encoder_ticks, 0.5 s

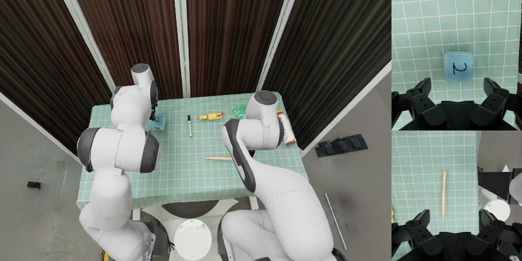R joints -1 -40 1 -155 1 114 45, 326 -251 293, -1 1 -100, -100 1 2, 85. L joints -39 24 34 -113 -19 131 -126, 602 177 150, 0 -2 -100, 100 -5 0, 85. Camera -89 -41 1178, 49 0 -87, -2 -100 -1
2037,1591,2054,288,2057,3339,2558,85,1608,2317,2437,760,1830,3542,616,85

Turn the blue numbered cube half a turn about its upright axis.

2037,1591,2054,288,2057,3339,2558,85,1598,2319,2445,757,1843,3544,608,85
